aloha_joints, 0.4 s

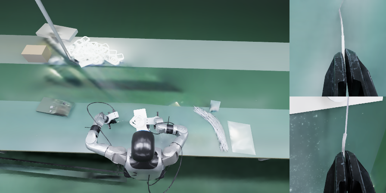R joints -68 -44 68 -27 0 75 43, 318 -72 66, 47 12 -88, 88 8 48, 0. L joints -56 84 -62 10 -40 17 -62, 289 232 57, 17 -47 -86, -92 -38 3, 0. Camera -150 6 1191, 51 0 -86, 3 -100 1
[-0.984, 1.470, -1.074, 0.180, -0.696, 0.295, -1.074, 0.00, -1.191, -0.762, 1.192, -0.471, -0.003, 1.311, 0.751, 0.00]

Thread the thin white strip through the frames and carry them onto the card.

[-0.961, 1.443, -1.082, 0.212, -0.670, 0.271, -1.055, 0.00, -1.165, -0.739, 1.209, -0.453, -0.024, 1.286, 0.712, 0.00]
